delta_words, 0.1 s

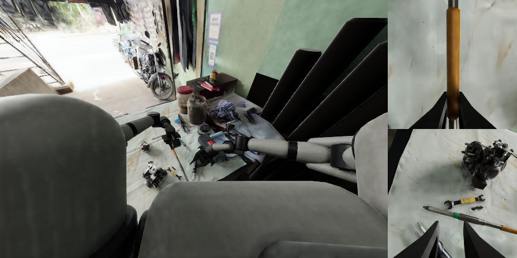R 1 504 242, -74 58 -33, -58 -31 75, 25. L -135 585 401, 0 95 -30, -87 -15 -46, 11. Base. Camera 616, 0 72 70, 100 -1 0

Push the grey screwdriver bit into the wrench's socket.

R left 1 down 1 near 3 ccw 2 tipleft 1 open 1 L right 1 down 8 near 2 tipaway 0 close 11 B500500500
